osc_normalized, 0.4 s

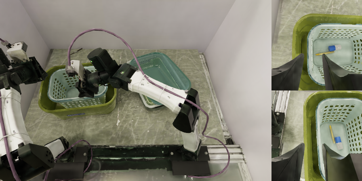R 216 209 282, -5 90 -44, 99 9 6, 33. L 300 397 285, 82 1 -57, 11 -98 14, 35. Camera -124 -3 853, 51 -4 -86, -1 -100 4

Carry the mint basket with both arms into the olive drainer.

[-0.001, 0.001, -0.001, 0.000, 0.000, 0.000, 0.24, 0.000, 0.000, 0.000, 0.000, 0.000, 0.000, 0.23]
